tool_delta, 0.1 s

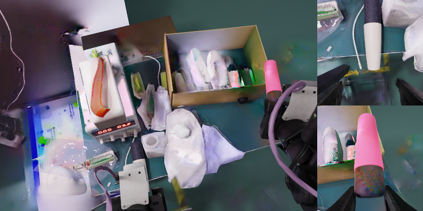R 256 495 190, 7 58 82, 100 1 -9, 30. L -63 552 -9, -9 91 41, 98 1 21, 62. Camera 660, -3 93 36, 100 3 0

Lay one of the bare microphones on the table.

R465513479479495514470 L500500500500500500501
